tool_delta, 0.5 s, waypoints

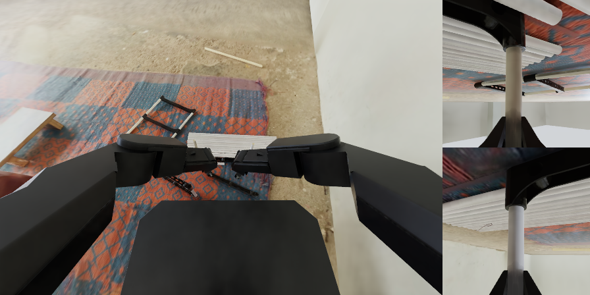R 147 671 336, 38 65 66, -86 0 50, 11. L -125 668 350, -40 62 68, -87 -1 -50, 11. Base. Camera 771, 0 87 49, 100 0 0

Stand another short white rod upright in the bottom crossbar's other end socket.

R500500500500500500489 L505498502499501499489 B500500500
